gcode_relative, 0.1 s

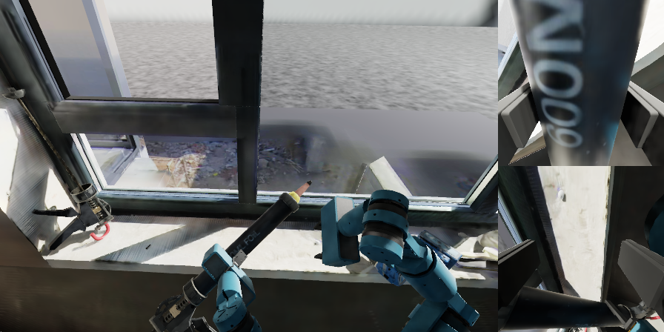R 460 -197 161, 41 12 -90, -91 12 -40, 71. L 454 56 83, 75 9 -66, -44 -67 -59, 54. Base. Camera 56 0 708, 81 -1 -59, 0 -100 1

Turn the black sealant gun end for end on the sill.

T1 G91 G1 X-1.4 Y-2.9 Z1.1 A0.0 B0.0 C0.0 S71.7
T2 G91 G1 X-3.2 Y2.2 Z-0.5 A-2.4 B-1.6 C2.6 S12.7
